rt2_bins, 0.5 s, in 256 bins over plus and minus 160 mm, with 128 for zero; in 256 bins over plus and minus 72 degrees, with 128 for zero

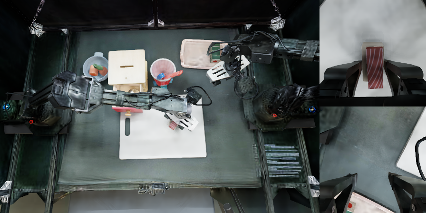R 94 -259 102, -15 -7 -99, -42 91 0, 50. L -51 -77 26, -1 -1 -100, -64 -77 1, 35. Camera -185 -16 793, 25 1 -97, -2 -100 -1

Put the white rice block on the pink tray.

0 128 128 128 128 128 128 53 129 128 128 128 128 128 57
